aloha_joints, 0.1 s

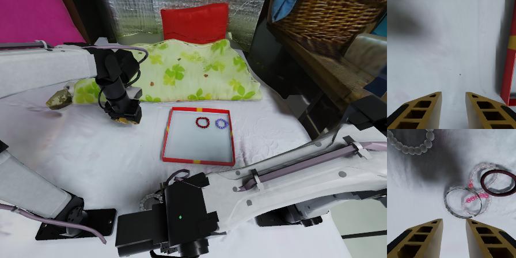R joints 97 100 72 -57 1 85, -44 22 70, 0 9 -100, 22 -97 -9, 25. L joints -23 94 75 -64 -1 -13, 294 190 117, 12 -1 -99, -16 -99 -1, 25. Camera -86 4 542, 62 -6 -78, -6 -100 4
[-0.405, 1.637, 1.303, -1.119, -0.025, -0.234, 0.27, 1.701, 1.753, 1.258, -0.988, 0.018, 1.486, 0.27]

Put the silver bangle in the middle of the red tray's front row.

[-0.405, 1.637, 1.303, -1.119, -0.025, -0.234, 0.28, 1.699, 1.788, 1.255, -0.974, 0.000, 1.504, 0.28]
